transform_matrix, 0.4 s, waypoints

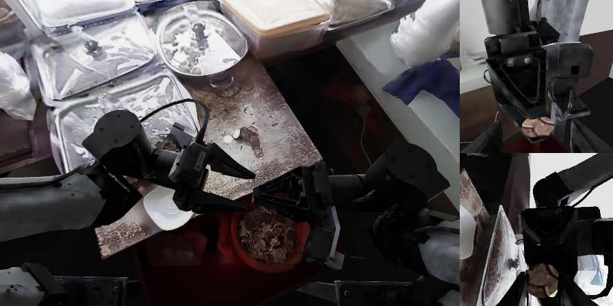R 160 -47 186, -3 100 -5, 7 5 100, 23. L 169 -16 193, -26 -97 -2, -97 26 3, 50. Camera 56 -2 566, 42 1 -91, 2 -100 -1
right matrix: -0.997 0.072 -0.030 0.160 -0.027 0.047 0.999 -0.047 0.073 0.996 -0.045 0.186; gripper: 0.023
left matrix: 0.024 -0.966 -0.256 0.169 -0.024 0.256 -0.966 -0.016 0.999 0.029 -0.017 0.193; gripper: 0.050

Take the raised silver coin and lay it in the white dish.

right matrix: -0.999 0.037 -0.011 0.163 -0.010 0.028 1.000 -0.047 0.038 0.999 -0.028 0.195; gripper: 0.018
left matrix: 0.011 -0.968 -0.250 0.168 -0.011 0.250 -0.968 -0.027 1.000 0.013 -0.008 0.199
